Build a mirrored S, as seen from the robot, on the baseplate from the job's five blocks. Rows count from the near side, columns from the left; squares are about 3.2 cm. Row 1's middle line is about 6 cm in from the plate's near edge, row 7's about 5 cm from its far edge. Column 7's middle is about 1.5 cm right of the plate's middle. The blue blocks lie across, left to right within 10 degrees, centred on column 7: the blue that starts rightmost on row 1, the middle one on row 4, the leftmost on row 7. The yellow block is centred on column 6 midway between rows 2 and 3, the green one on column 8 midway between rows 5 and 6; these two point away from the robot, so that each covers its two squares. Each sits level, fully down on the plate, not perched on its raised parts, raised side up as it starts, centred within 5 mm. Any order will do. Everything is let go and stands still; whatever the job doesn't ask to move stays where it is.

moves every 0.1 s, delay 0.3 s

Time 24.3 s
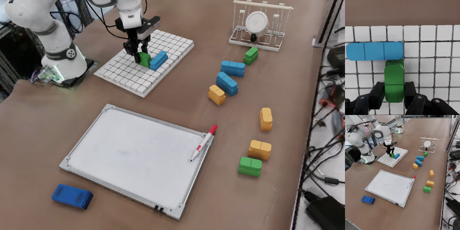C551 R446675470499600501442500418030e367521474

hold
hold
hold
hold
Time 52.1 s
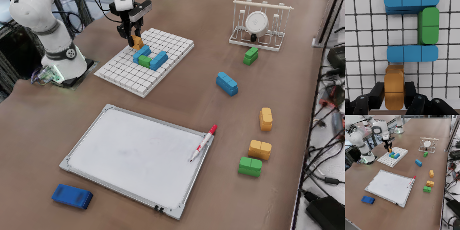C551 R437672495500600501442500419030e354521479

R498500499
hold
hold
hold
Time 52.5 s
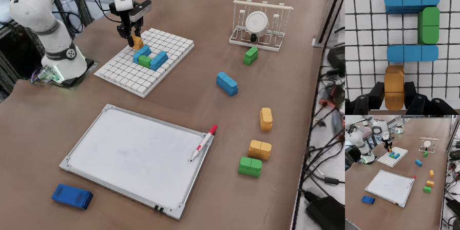C551 R437672495499600500442500419030e355521479

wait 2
R501503499500499500490
R503505498
R503506498
R505507498
R506508499
R506508499
R506508500
R506507500
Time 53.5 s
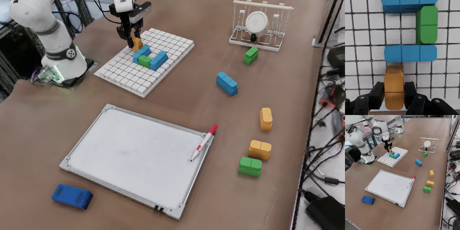C551 R437673494499600501442500419030e356521479

R506507500
R506506500
R506505500
R506503500
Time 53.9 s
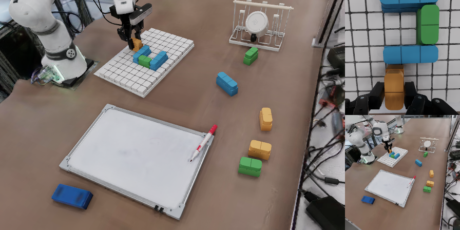C551 R437675494499600501441500419030e358521479

R506502500
R507502500
R507502500
R506503500
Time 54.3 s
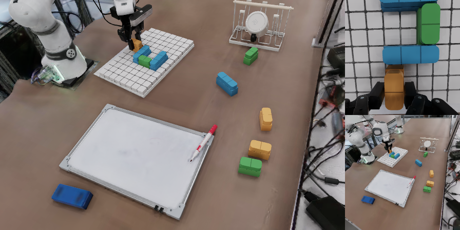C551 R437675494499600501441500419030e360521480

R504504501
R503504501
R502504501
R502504501
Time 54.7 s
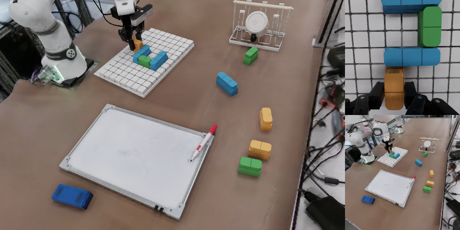C551 R438676494499600500442500418030e360521480

R502504501
R502504501
R502504501
R502504501
R502504501
R503504501
R505504502
R506504502
R506504502
R505504502
R504503502
R503502502
R503500501
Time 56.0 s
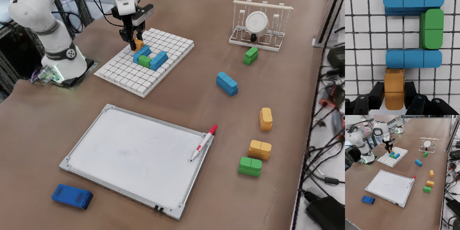C551 R439676494499600500443500418030e362521480

R503500501
R502499501
R502499501
R502499501
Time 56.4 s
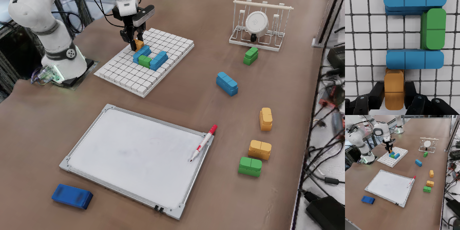C551 R439677494499600500443500418030e363521480

R502499501
R502499501
R500502501
R498505500
R498508500
R498510500
R498510500
R498510500
R498507500500501499518
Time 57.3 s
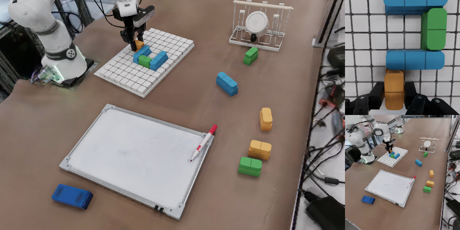C551 R439678494499600500443500418030e365521479

R498505500500501499518
R498503500500501499518
R496503499500501500513
R494491498500501501506
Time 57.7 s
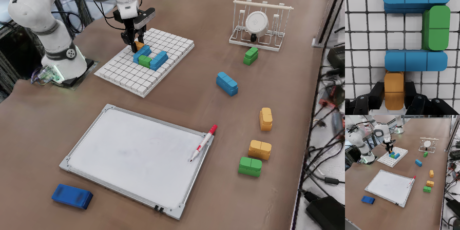C551 R440680494500600501443500418035e368521479

R494480498
R496462497
R497447495
R515447484501503501500
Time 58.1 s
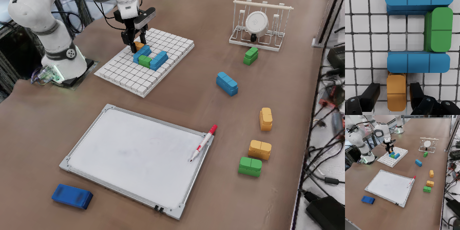C551 R440679495500600501443501418048e366521479

R531453474502504502500
R549470462504507504500
R561485454505508507500
R568498450506509509500
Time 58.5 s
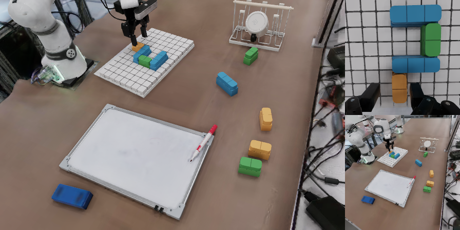C551 R446666492501600500441501420048e359521479

R572507451506509511500
R575511453507509511500
R577512455507509511500
R578511456507509510500
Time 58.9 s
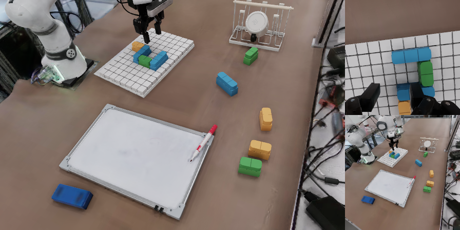C551 R466659477500600504431502427048e369522475

R578509457507508510500
R578508457507508509500
R579507457508509509500
R580507458508510508500
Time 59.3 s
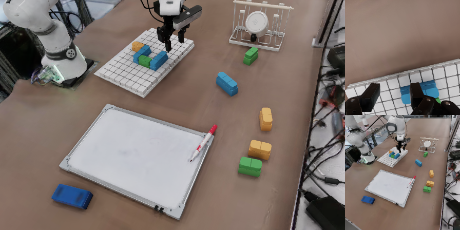C551 R489661462494599510423502437048e393528467

R581507459509510508500
R576511464508509506500
R571515468508507505500
R551521478506503504500
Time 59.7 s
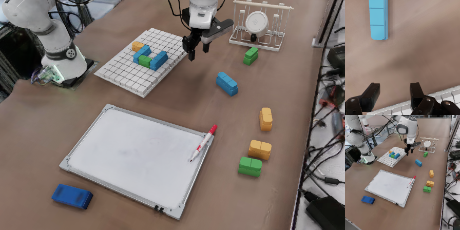C551 R511662445490598515417500445048e412541458

R534525486505500504500
R519522496504498503500
R510516501504496502500
R505507504503495502500
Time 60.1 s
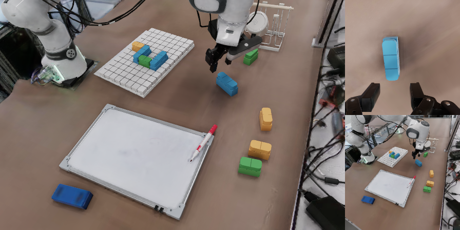C551 R528669433489598519413500450048e426557451

R502502505503495502500
R500497507503495502500
R499496508503496502500
R497495508503496501500
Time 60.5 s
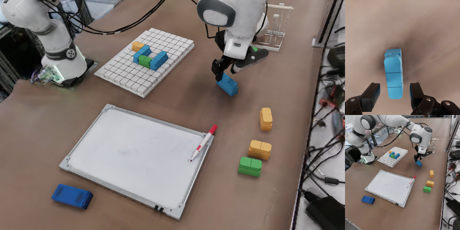C551 R531675431488597520413500450048e430565449

R497495509503496501500
R496495509503496501500
R497495510503496501500
R497499509502496501500
